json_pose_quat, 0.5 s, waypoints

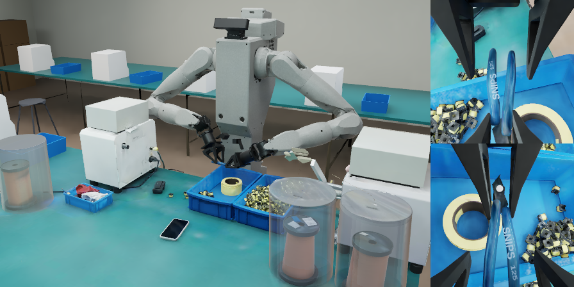R 304 20 165, 29 62 -73, 95 -14 26, 59. L 313 75 156, 4 -85 -53, -96 12 -27, 20. Camera 1926 870 923, -83 -44 -34, -47 88 0
{"right": {"position": [0.304, 0.020, 0.165], "rotation": [0.133, -0.671, -0.643, -0.344], "gripper": 0.059}, "left": {"position": [0.313, 0.075, 0.156], "rotation": [0.272, 0.528, -0.698, 0.400], "gripper": 0.020}}

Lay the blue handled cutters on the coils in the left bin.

{"right": {"position": [0.295, -0.002, 0.192], "rotation": [0.129, -0.674, -0.640, -0.345], "gripper": 0.060}, "left": {"position": [0.315, 0.109, 0.156], "rotation": [0.270, 0.546, -0.681, 0.407], "gripper": 0.000}}
